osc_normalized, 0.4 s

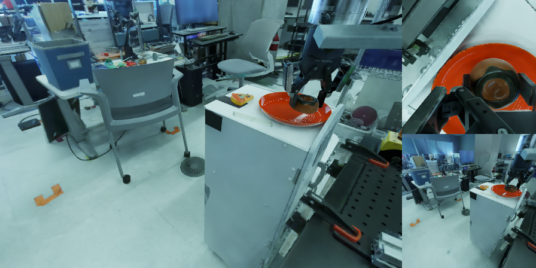R 462 -7 51, 1 -1 -100, 68 73 0, 60. Camera 305 466 264, 62 -54 -57, -66 -75 -1

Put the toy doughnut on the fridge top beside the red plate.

[-0.001, 0.003, -0.011, 0.000, 0.000, 0.000, 0.54]
